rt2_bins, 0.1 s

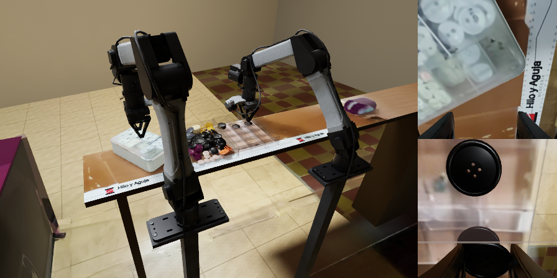R 408 -141 36, 1 0 -100, 100 1 1, 35. L 300 327 142, -1 0 -100, -100 0 1, 47. Camera -449 403 578, 77 -33 -55, -39 -92 0

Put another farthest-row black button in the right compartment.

0 128 128 128 128 128 128 181 128 128 128 128 128 128 130
